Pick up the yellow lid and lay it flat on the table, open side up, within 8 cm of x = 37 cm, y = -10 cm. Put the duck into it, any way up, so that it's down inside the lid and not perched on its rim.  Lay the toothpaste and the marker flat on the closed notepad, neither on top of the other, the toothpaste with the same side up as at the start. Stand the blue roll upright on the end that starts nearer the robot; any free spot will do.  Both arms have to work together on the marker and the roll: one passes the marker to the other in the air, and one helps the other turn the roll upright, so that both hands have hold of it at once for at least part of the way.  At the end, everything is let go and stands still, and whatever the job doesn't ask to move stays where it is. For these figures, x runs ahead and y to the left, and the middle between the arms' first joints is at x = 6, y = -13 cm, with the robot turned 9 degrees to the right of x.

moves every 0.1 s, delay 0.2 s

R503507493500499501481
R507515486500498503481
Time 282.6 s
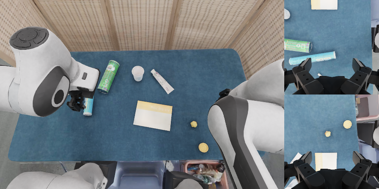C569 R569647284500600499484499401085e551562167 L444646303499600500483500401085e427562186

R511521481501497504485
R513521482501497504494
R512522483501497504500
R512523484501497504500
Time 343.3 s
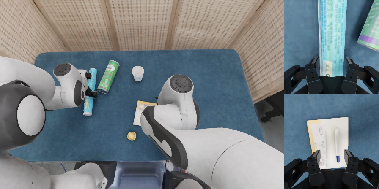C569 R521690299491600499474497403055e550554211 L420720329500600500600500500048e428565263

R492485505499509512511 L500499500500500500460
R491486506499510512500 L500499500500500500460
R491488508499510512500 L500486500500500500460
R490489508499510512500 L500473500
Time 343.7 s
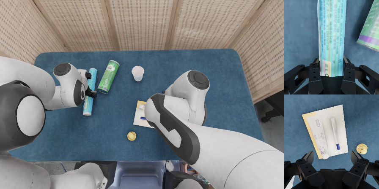C569 R518683301474597500461490408078e551554207 L420720329500600500600500500040e428564262

R490490509499509511500 L500463499502502497490
R491492508499507510500 L500464499503503493490
R492495506499506508500 L500473498503503492490
R490495509499507509500 L504472499505505489490
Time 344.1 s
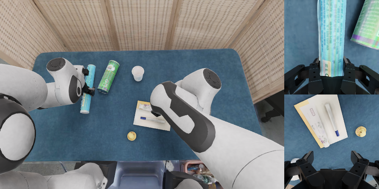C569 R514678304459591504451481415078e552554207 L420708329503600502600497498040e429560253

R488493511499509510500 L510469500507507485490
R486493514499510512500 L519473497509507482490
R487494513499510512500 L524481496508507483490
R486496514499510512500 L531491496508507484490
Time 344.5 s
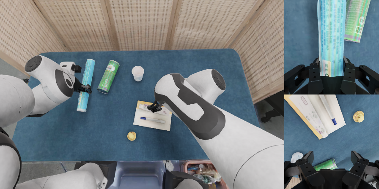C569 R510675308447584508444472422078e553554209 L423695329522597509597479489040e430556241

R485495515499510512500 L532492497508507485490
R484496515499510512500 L532492497508506485490
R484497516500510512500 L532494496507506486490
R484497516500510512500 L532497497507506486490
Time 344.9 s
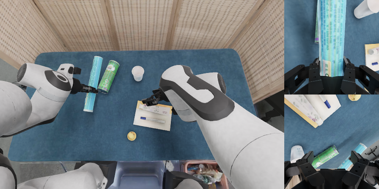C569 R504673314434574516438459433078e553554213 L436690327545588516588460476040e431555236

R484497516499510512500 L532498497507505486490
R485497516499510511500 L532499496506505487490
R484498517499510511500 L532499496506506487490
R484498516499510511500 L532498497506506487490
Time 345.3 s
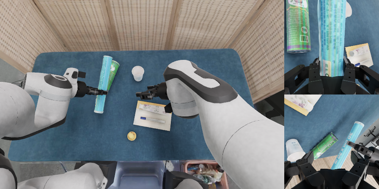C569 R497671320425561525437447443078e552555218 L450689325563575520576446463040e431555236

R485499515500509510500 L528499498506504488490
R491499509500506506500 L517500500504502493490
R493499506500504505500 L515500499503502494490
R494498507499504505500 L515500499503503494490
